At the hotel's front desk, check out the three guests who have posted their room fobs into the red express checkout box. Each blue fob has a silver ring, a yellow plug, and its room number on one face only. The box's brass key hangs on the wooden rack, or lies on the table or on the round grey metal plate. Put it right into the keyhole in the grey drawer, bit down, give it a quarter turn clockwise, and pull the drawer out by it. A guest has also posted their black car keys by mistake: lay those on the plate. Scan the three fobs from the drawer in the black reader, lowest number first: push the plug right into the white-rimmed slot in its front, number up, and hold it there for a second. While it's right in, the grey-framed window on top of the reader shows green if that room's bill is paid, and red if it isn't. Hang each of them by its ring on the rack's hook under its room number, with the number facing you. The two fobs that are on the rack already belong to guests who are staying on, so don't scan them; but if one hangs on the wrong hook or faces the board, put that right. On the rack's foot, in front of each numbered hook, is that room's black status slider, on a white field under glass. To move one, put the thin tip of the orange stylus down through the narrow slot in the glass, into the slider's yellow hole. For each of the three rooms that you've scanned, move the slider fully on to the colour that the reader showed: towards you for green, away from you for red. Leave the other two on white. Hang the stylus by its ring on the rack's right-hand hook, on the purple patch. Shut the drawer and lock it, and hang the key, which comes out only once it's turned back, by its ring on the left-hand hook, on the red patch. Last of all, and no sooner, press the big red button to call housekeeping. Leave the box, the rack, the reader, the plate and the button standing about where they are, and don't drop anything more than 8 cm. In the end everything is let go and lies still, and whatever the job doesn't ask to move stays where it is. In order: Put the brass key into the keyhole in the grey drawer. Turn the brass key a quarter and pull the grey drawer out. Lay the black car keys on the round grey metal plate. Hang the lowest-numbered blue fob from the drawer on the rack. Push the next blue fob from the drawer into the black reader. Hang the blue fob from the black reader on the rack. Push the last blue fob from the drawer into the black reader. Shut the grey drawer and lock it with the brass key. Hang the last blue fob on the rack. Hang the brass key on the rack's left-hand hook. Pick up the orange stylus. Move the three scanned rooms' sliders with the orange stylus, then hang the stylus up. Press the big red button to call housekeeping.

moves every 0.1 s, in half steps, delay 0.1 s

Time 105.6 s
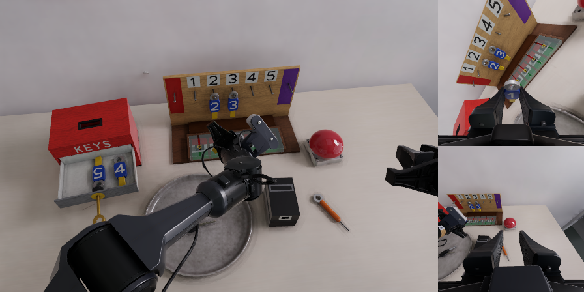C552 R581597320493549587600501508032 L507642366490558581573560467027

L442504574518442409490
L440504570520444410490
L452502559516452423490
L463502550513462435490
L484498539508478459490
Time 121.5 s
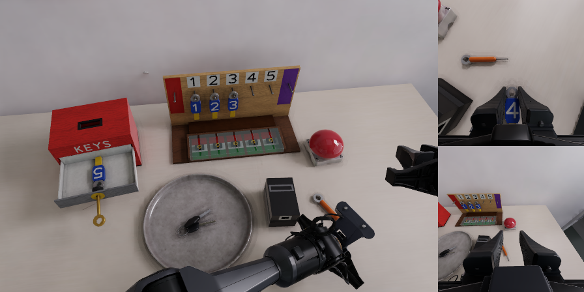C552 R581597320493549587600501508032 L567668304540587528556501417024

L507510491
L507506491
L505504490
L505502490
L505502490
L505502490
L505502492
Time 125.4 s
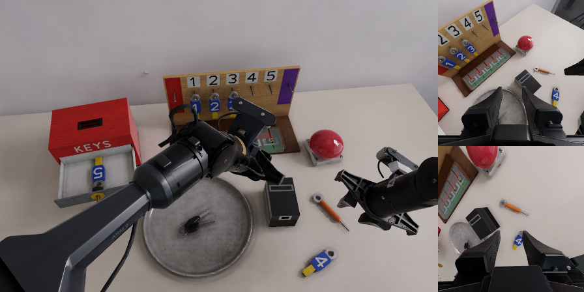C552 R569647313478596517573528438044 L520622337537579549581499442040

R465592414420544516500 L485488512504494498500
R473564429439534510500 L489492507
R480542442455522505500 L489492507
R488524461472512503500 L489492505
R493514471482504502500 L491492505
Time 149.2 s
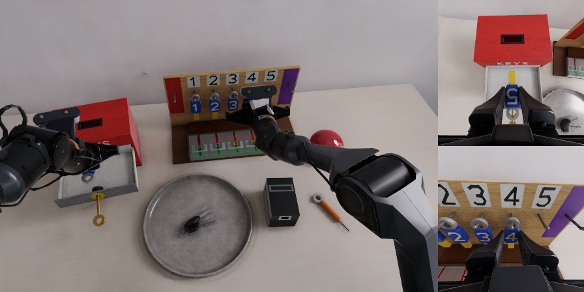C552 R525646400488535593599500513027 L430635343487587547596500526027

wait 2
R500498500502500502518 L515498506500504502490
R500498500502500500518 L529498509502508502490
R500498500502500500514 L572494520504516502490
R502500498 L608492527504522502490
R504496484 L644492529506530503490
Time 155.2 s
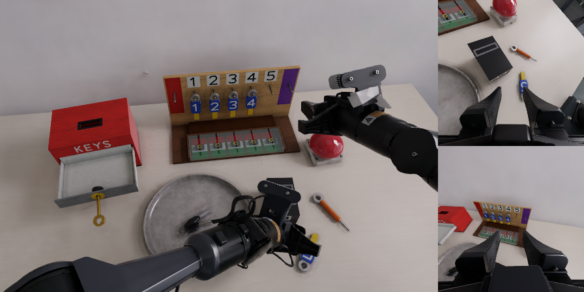C552 R546606350462548580590499543044 L535650313551577539582470452044

R431640412480434425500 L356442573531460477500
R442646403480432422500 L346452566532458485500
R458642397482428420500 L340462554530456497500
R473636395484426420500 L332470545530452503500
R493626395488424418500 L328478532527452511500
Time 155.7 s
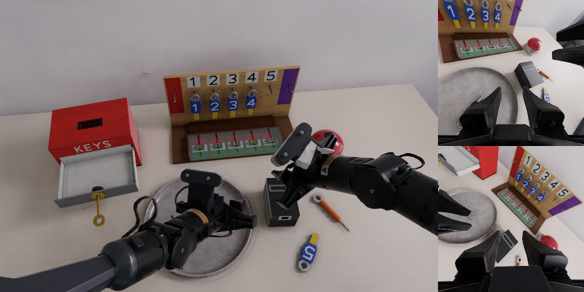C552 R534632328462577552550470581044 L503642324542562566591470471044

R507618396490422419500 L323484522523452514500
R522606404492422419500 L322488508520452520500
R533596411494422419500 L322492495516452524500
R546582422496422419500 L323496481513452526500
R556572429498422419500 L324500470509454527500
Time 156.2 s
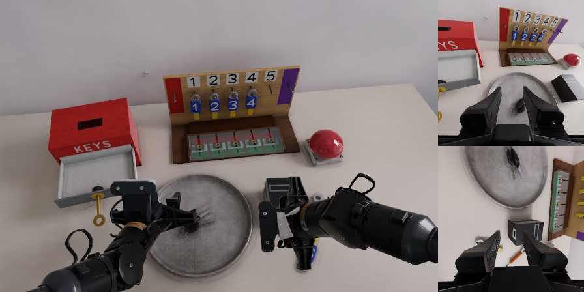C552 R537652308486593533482465592044 L468641324509556582599486499044

R562556444502422420500 L333502460505456529500
R565546453504422420500 L344504454503458528500
R564532468506424424500 L381502461502468522500
R559522478507428428500 L415500471500476516500
R547514489506446442500 L453496485501486508500
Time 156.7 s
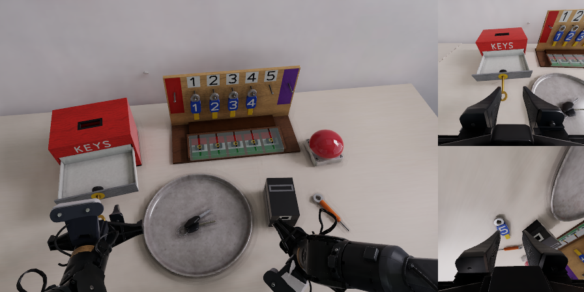C552 R548660298515592537425486565044 L441642316480553582597503522044

R535508496505460456500 L475496491502492504500
R522506500503478474500 L486498497
R516504502502488484500 L488498499
R512504501501494490500 L490498499
R512504501501496490500 L492498499
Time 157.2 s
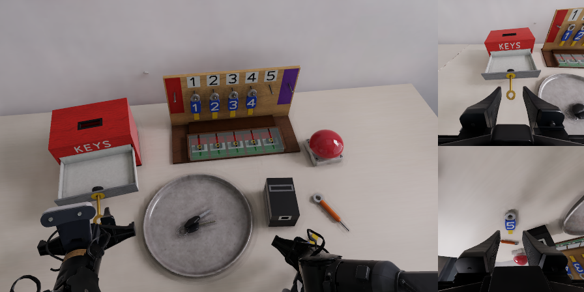C552 R551660297521588542414496552044 L438642315477552582597505525044

R510504501499496490500 L494498499
R510504503499496492500 L496498500
R508504503501498492500 L496500500
R506502503
R504502500
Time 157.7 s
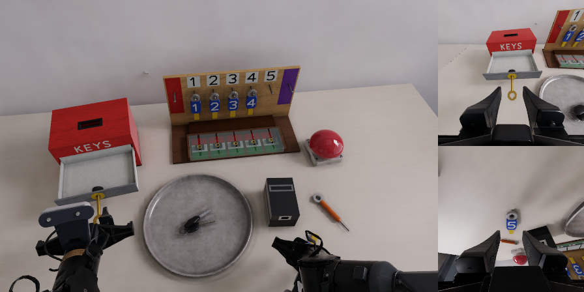C552 R552661298524587542413500550044 L437642315476552582597505526044

hold
hold
hold
hold
R501506506 L500508502500500502500
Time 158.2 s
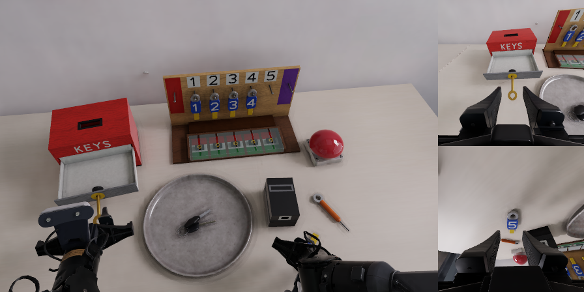C552 R552661298525587542413500550044 L437642315476552582597505526044

R503512510 L498518504
R506528521 L497540510502502504500
R505540531500498502500 L497556514501504506500
R505544531 L500556516502504502500
R503542526 L502548516
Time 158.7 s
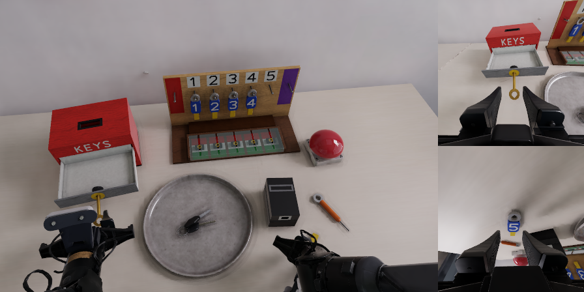C552 R554666301527587543413502549044 L436649317474551582596507526044

R500532518 L503534512
R499522512 L503524508
R497512508 L502514504
R496506504 L502510502
R496502502 L502508500
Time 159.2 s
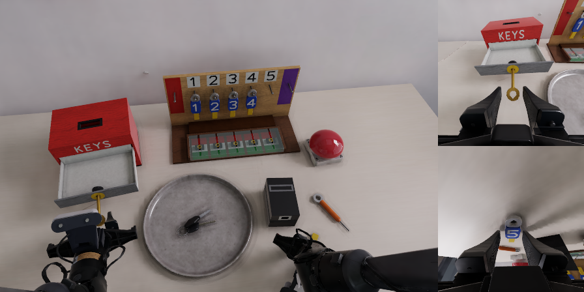C552 R555670304526587543413502549044 L436653318475550583596506526044

R496502500 L502506498
R496502500 L502506498
R496502500 L504506498
L504504500
hold
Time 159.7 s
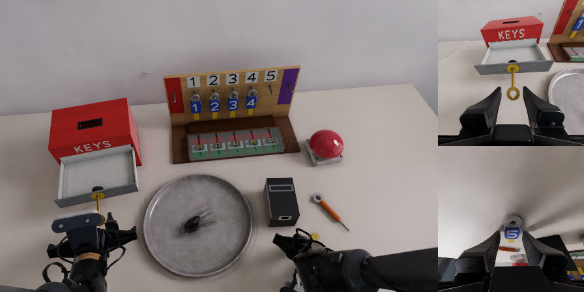C552 R555671304525587543413501549044 L436654318475551582596506526044

hold
hold
hold
R500500500500500500460 L500500500500500500460
R500500500500500500460 L500500500500500500460
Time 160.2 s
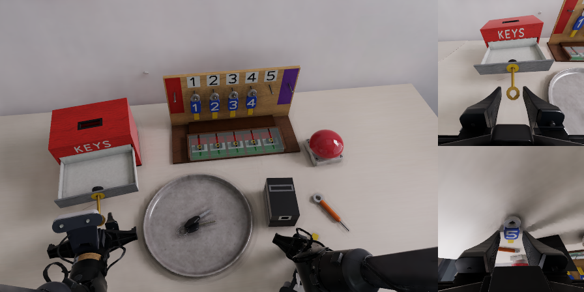C552 R554671304525587543413501549029 L436654318475551582596507525029

R500500500500500500472 L500500500500500500472
R500500500500500500474 L500500500500500502476
R500500500500500500474 L500500500500500502476
R500500500500500500474 L500500500500502502476
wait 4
R500494500 L500498502498500500490
R500488500 L499496506494500497490
R500470500 L500488516481500494490
R502452502 L499482526469498489490
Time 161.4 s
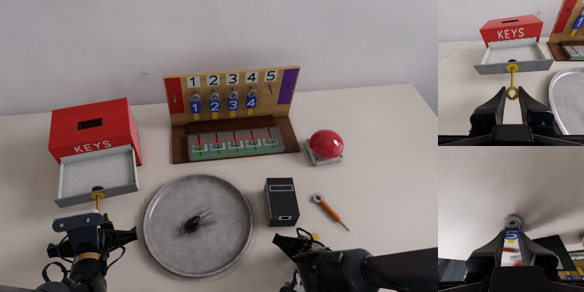C552 R554670303524587542413501549027 L436654319475553581597508524025

R498438502500496500490 L495484546473498487490
R492434501500492500490 L492486559481498488490
R471448491502472500490 L487490571491498491490
R452464483502454500490 L486492577497500494490
R435482471502436500490 L484494579
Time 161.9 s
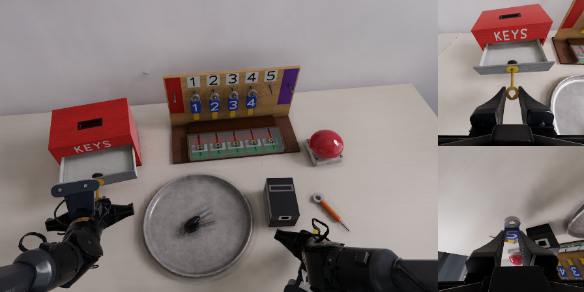C552 R551660302519587545408500539027 L433652331477565573597507525025

R425492464502426500490 L484494579
R436496473502436500490 L487494567
R451494487502450500490 L490494557
R473492507502470500490 L493494544
R488492523502482500490 L496494536
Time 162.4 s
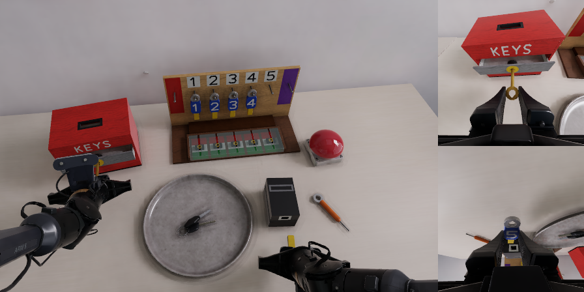C552 R541660298502588548400501502027 L429652343477565573597507524025

R495492526504490502490 L499496528
R496492522504494502490 L501496524
R493492513502494502490 L502494518
R493494507 L503494514
R493494505 L505494511
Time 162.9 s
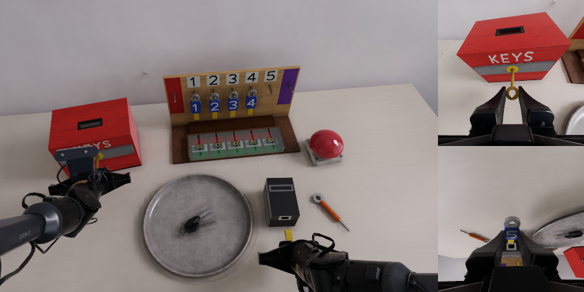C552 R542660301500588548400501499027 L428652347477565573597507524025

R492494503 L505496509
R492494503 L505496507
R494494503 L505496507
R494494503 L505496507
R494494503 L505496507
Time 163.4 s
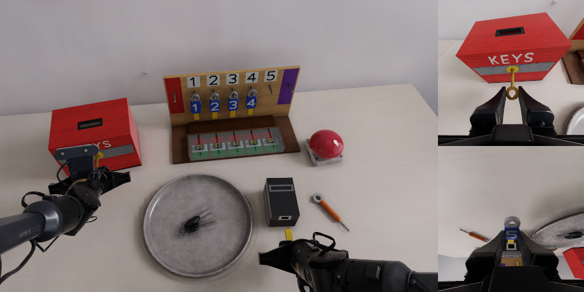C552 R542660301500588548400501498027 L428652347477565573597507524025

R496494502 L506496505
R498496502 L504496502
L504496502
L504496502
L504496502
R499500506502502500490 L504496502503500492490
R499498514 L504496502505500486490
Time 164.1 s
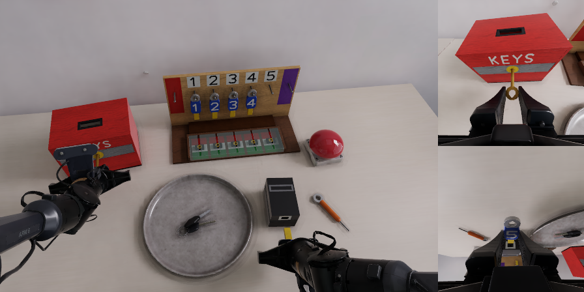C552 R541659302499587549400501498027 L429652348478565572597505525025

R498498522504502498490 L504498502509500471490
R499500528 L504498502512502459490
R499504526 L504496502515504449490
R502506520 L504496502516504445490
R501508510 L504496502516504441490
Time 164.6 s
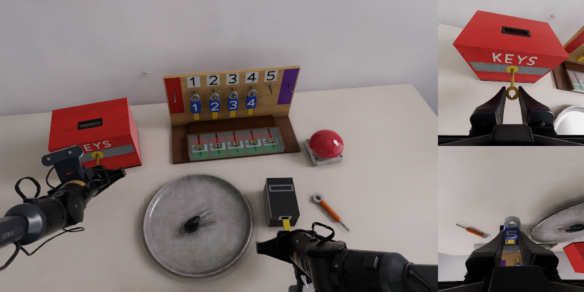C552 R540658307499586551400499500027 L429652348495564576594478525025

R502508504 L506496503518502440490
R502508502 L506496503519502436490
R502508502 L506496503519502438490
R502508500 L504494502519500438490
R502508500 L504494502516500439490
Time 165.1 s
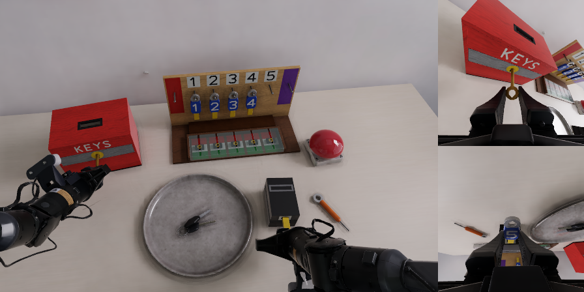C552 R540658307499586550400500499027 L429652348519553583577440520025

R502506500 L504494502513500451490
R502504500 L504494502510500463490
L502494502508500479490
L502496502505500488490
L502496502503500492490
